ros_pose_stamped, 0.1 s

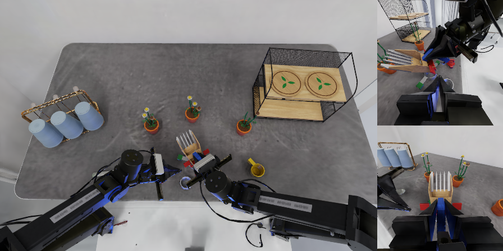R 215 -20 130, 74 49 -46, 55 -84 -1, 14. L 168 48 120, 20 -86 -47, -97 -23 0, 0. Camera -7 2 887, 41 1 -91, 1 -100 -1
right_pose: {position: {x: 0.2147, y: -0.0195, z: 0.1296}, orientation: {x: -0.821, y: -0.241, z: -0.495, w: 0.152}}
right_gripper: {position: 0.0141}
left_pose: {position: {x: 0.1681, y: 0.0479, z: 0.1202}, orientation: {x: 0.672, y: -0.534, z: 0.403, w: 0.319}}
left_gripper: {position: 0.0000}

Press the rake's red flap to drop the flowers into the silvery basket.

right_pose: {position: {x: 0.2150, y: -0.0195, z: 0.1250}, orientation: {x: -0.821, y: -0.239, z: -0.496, w: 0.151}}
right_gripper: {position: 0.0000}
left_pose: {position: {x: 0.1695, y: 0.0445, z: 0.1163}, orientation: {x: 0.673, y: -0.534, z: 0.401, w: 0.318}}
